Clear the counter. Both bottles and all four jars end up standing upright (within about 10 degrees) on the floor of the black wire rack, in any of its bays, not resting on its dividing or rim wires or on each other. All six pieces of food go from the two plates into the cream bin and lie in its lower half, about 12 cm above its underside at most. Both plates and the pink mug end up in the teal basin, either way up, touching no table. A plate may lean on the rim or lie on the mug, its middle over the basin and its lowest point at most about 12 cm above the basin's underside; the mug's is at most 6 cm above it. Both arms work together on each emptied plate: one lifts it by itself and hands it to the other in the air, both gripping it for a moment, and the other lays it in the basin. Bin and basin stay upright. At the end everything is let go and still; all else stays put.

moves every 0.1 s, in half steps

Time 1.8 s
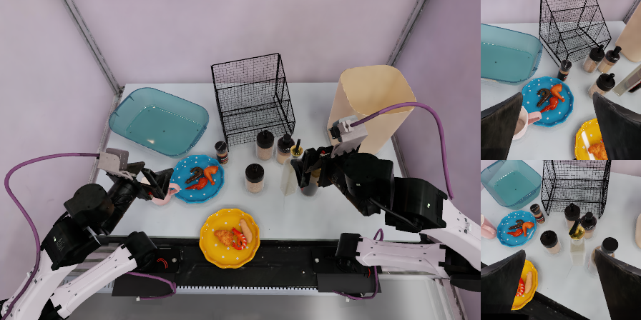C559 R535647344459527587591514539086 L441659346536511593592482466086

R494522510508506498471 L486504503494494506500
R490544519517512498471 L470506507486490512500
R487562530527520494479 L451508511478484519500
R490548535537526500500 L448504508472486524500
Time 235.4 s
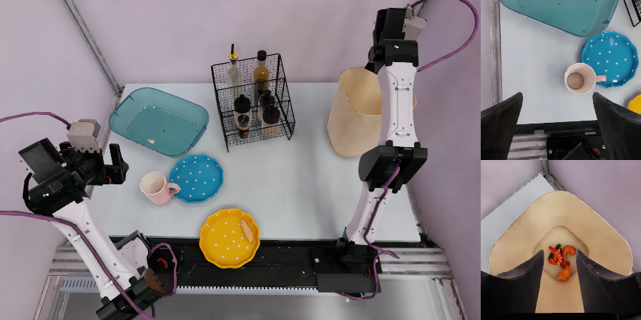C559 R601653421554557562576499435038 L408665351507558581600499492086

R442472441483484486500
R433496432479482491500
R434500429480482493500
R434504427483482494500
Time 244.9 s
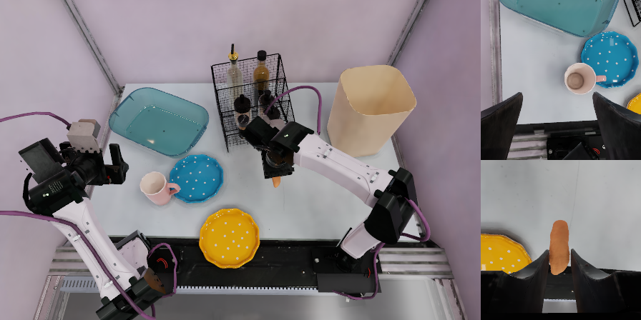C559 R521693359502590543599493510025 L408665351507558581600499492086

R616396557520522487490
R617396554518520488490
R614396554520520487490
R613396552521520488490
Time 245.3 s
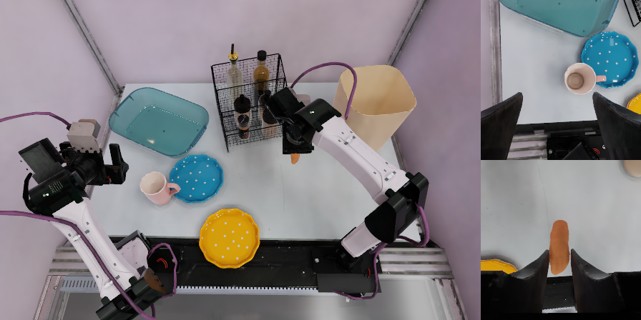C559 R535681372510585551599492494025 L408665351507558581600499492086

R612400550520520487490
R611404548518522488490
R601414542516520487490
R588432536511516487490
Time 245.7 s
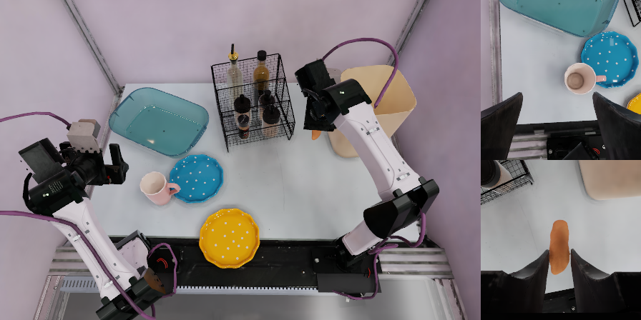C559 R550667383519578559598493479025 L408665351507558581600499492086

R578446530507514484490
R575450527507514487490
R574446530509514488490
R576444531509516488490
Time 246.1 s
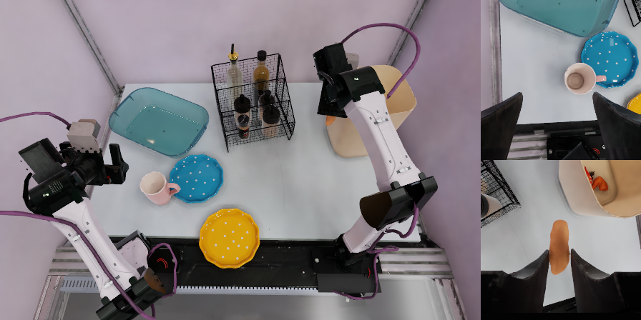C559 R560661390526575561595492470025 L408665351507558581600499492086

R577446533510516490490
R576448534510516490490
R576454534510516490490
R575454536512516489490
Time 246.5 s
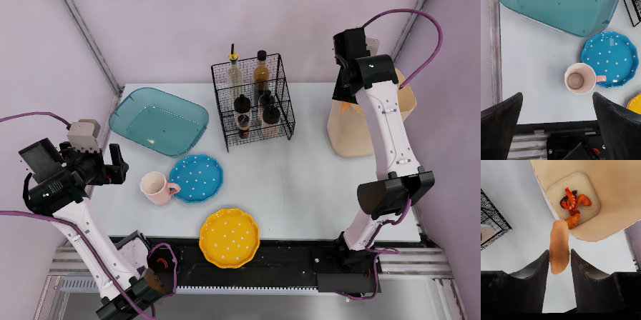C559 R572656398534571562591491460025 L408665351507558581600499492086

R574456539515518490490
R574456544516518491490
R574460548518518490490
R574462551518520490490
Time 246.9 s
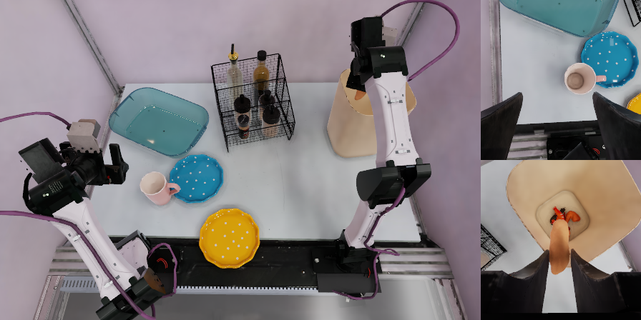C559 R583654406542566562586492450025 L408665351507558581600499492086

R574468551518520490490
R574472551518520492490
R574478551518520492490
R574480551518520492490
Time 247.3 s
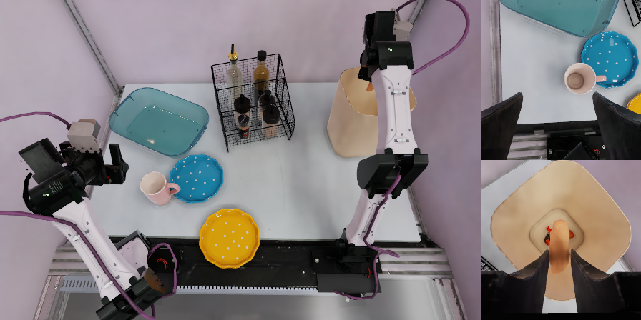C559 R594655415550562560580493441025 L408665351507558581600499492086

R564498545515518494490
R554514539511518496490
R533538523503512501490
R518558513496510505490
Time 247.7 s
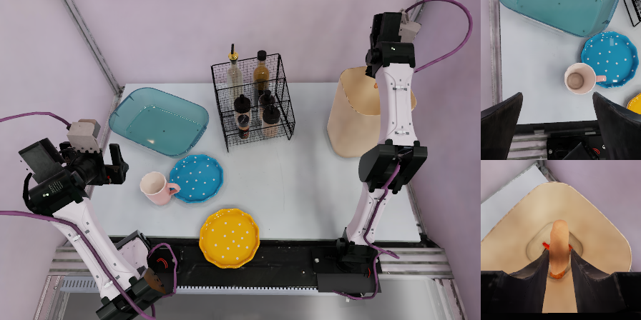C559 R602660420555561558576493435025 L408665351507558581600499492086

R506574503491506509490
R500578500491504512490
R496578497490504515490
R492570498491502516490
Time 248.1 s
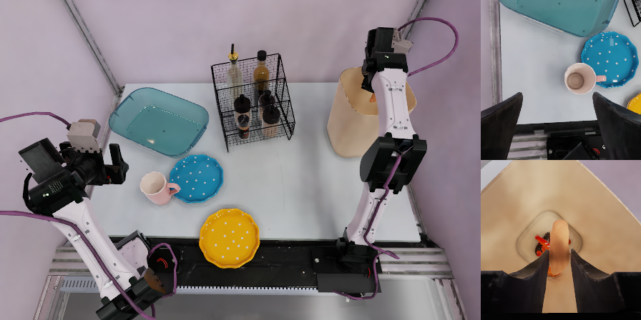C559 R603675420553568550575490434025 L408665351507558581600499492086

R487568498492502518490
R487578498488502520490
R485588494485502522490
R485590494484502520490
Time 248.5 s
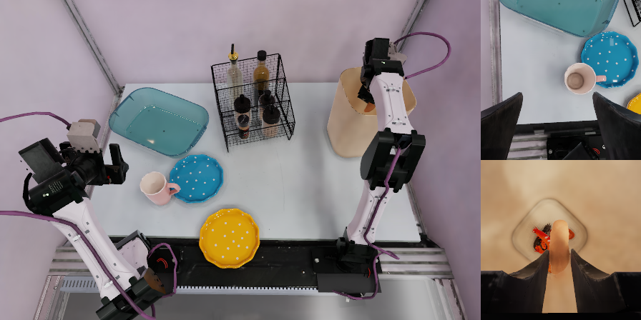C559 R603688419548576544575490434025 L408665351507558581600499492086

R484588491484502520490
R483586489484502520490
R482584487483502523490
R481582486483504523490
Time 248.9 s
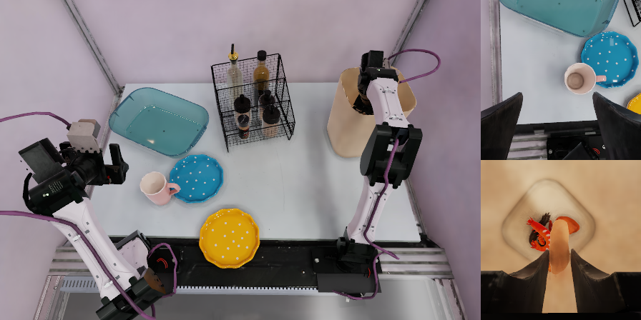C559 R602702417542584535575490435025 L408665351507558581600499492086

R482556487487502518490
R481550486488502516490
R479540487490502515490
R481542486488502516490
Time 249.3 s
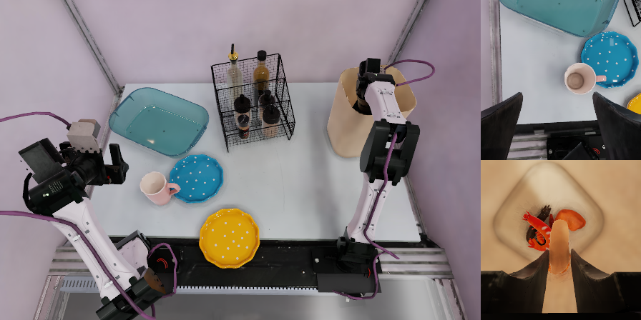C559 R600711416537588530575491435025 L408665351507558581600499492086

R483538486489502513490
R484534484488502511490
R486526483490504510490
R484520484491504509490
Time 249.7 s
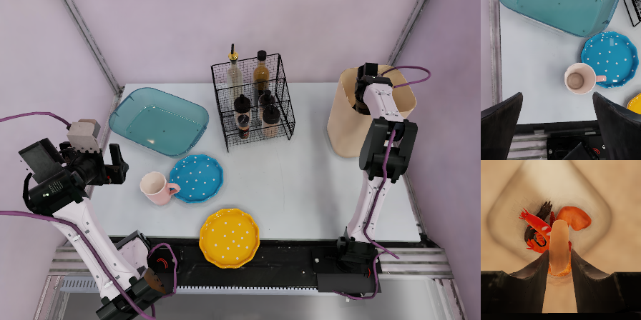C559 R599716415534590526575491435025 L408665351507558581600499492086

R486520483491502509490
R485520481490502510490
R486520483490502510490
R487520484490502510490
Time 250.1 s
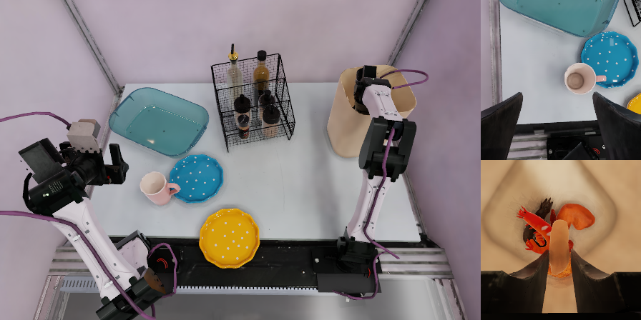C559 R599720415532592524575491435025 L408665351507558581600499492086

R489512483490502508490
R490504485492502507490
R490498485494502506490
R490496485496502505490
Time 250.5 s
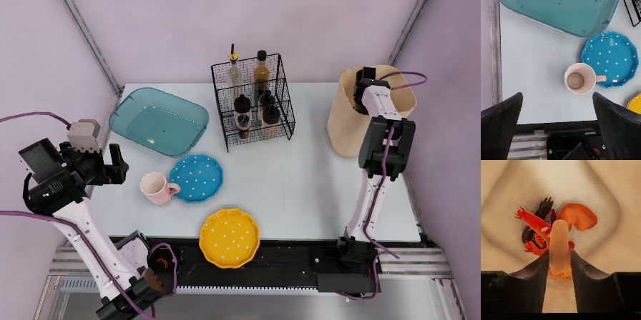C559 R598721414531592523575491435025 L408665351507558581600499492086

R490496485496502505490
R490496485496502505490
R492494486496502505490
R492494486495502503490
R494494489
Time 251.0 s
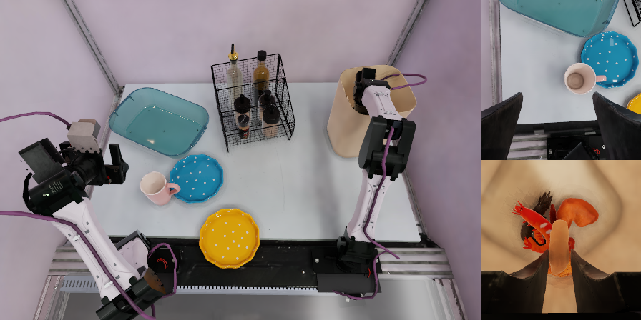C559 R597722413529593520575491434025 L408665351507558581600499492086

R497492495
R498492501
R500490504
R499490507
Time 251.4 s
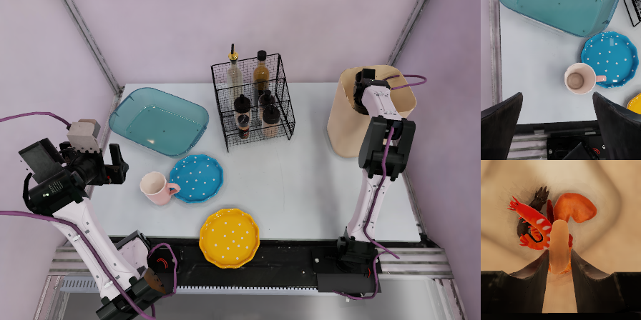C559 R597722412529594518575490434025 L408665351507558581600499492086

R499490507
R500490509
R502492508
R501492506
R501496502
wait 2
R501498502502500499515
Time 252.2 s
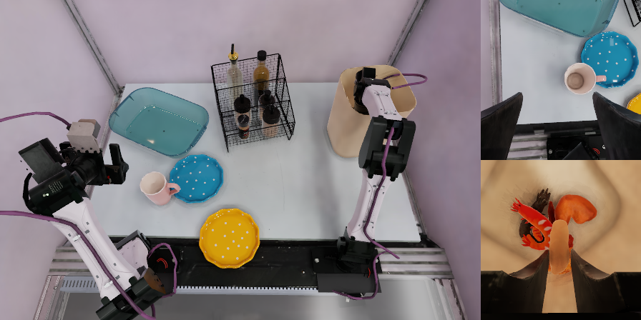C559 R597721412529594519575491434025 L408665351507558581600499492086

R501498502502500499515
R501498502502500499514
hold
hold
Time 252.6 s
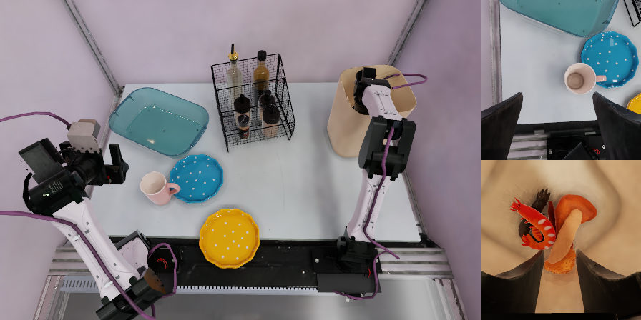C559 R597721412529594519575491434039 L408665351507558581600499492086

hold
hold
R508466510510498492500
R516432516517498486500
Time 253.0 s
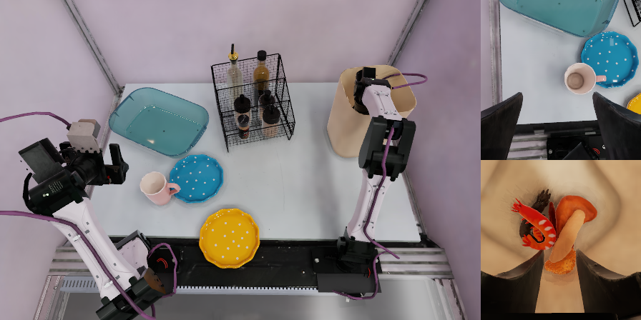C559 R598720413529593521575491434039 L408665351507558581600499492086

R522388524529498477500
R528354530536498471500
R527334533539496467500
R521328534538496465500
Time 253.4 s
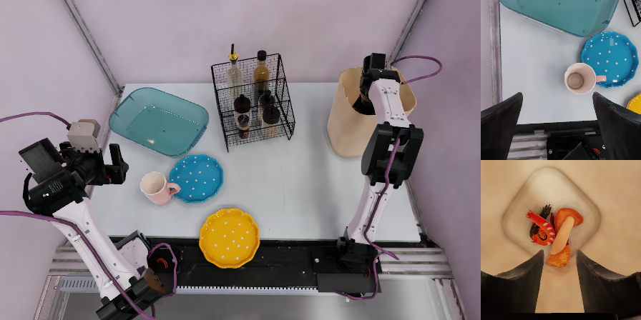C559 R601700416539585536573495432039 L408665351507558581600499492086

R515332528535494465500
R512342518531496465500
R510346510527496467500
R511344508526498468500
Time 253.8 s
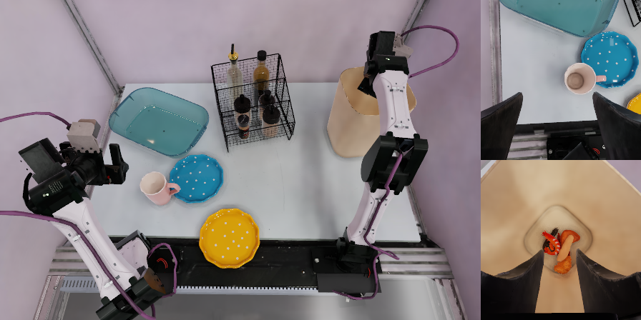C559 R602675421549569552574499432039 L408665351507558581600499492086

R505346497520496471487
R498352485517496472487
R478398460504494482491
R461446442491492489500
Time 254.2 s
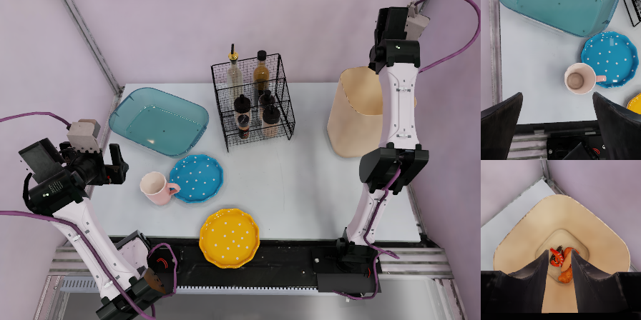C559 R601651420555555563575502434026 L408665351507558581600499492086

R446492427480488497500
R440504424479486503500
R440516421480488504500
R437524423480488509500
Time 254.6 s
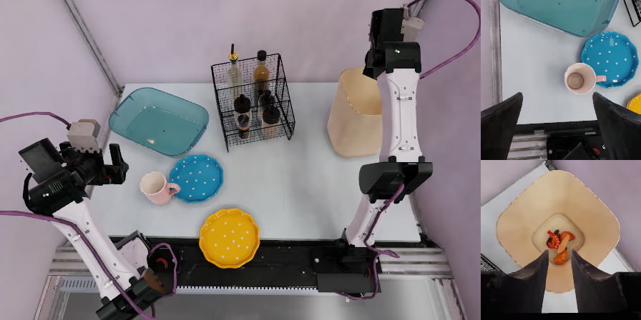C559 R593648408551559563579498438026 L408665351507558581600499492086

R433536428479486512500
R430538431481486515500
R429546434482486517500
R428548435482486517500
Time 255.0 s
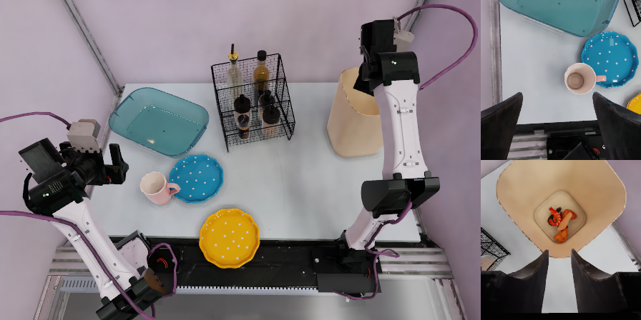C559 R584650397543565562583499444026 L408665351507558581600499492086

R428550437481488520500
R429552438481488520500
R429556438481488520500
R429562438480488518500
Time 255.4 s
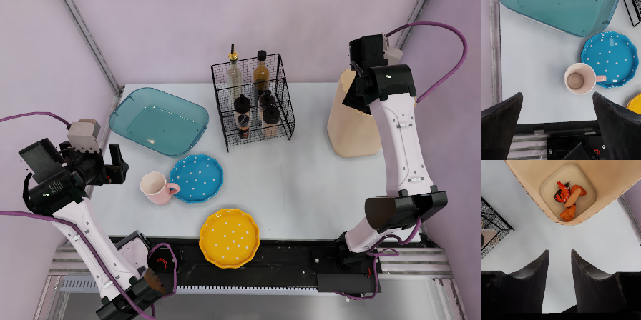C559 R574655387534572561586503449026 L408665351507558581600499492086

R429562438481488520500
R430562440481488520500
R433564441481488520500
R433566441481488520500
